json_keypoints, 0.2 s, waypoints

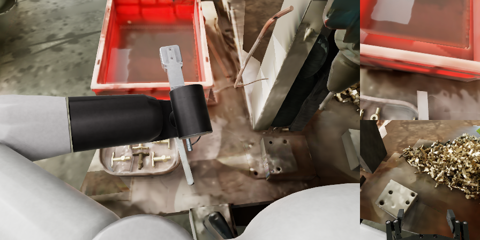R 247 -450 225, 76 27 -59, 33 -94 -1, 69. L 368 199 81, 42 10 -90, 21 -98 0, 16. Camera 2 201 705, 53 -2 -85, -2 -100 1
{"right": {"points": [156.2, -483.0, 295.6, 232.8, -408.1, 225.4, 262.1, -492.6, 224.2]}, "left": {"points": [317.5, 187.1, 188.7, 372.1, 181.3, 80.5, 364.5, 216.2, 80.7]}}

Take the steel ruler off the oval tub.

{"left": {"points": [318.0, 175.7, 189.5, 372.0, 175.4, 81.8, 368.3, 195.1, 81.8]}}
